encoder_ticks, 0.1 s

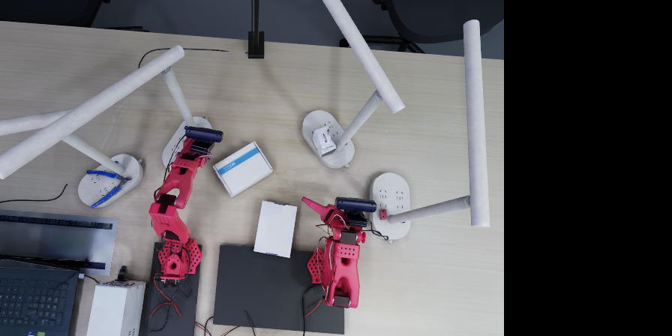R joints 3 -96 86 71 69, 126 -193 48, 47 -4 -88, -39 -90 -17, 115. L joints 6 17 21 9 -88, 300 153 43, 67 -6 -74, 10 100 1, 0. Camera -1 1 885, 26 2 -97, 7 -100 -1
2081,960,3024,2856,2834,115,2118,2245,2290,2154,1047,0

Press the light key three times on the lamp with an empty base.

2081,960,3024,2856,2834,115,2113,2275,2309,2175,1049,0
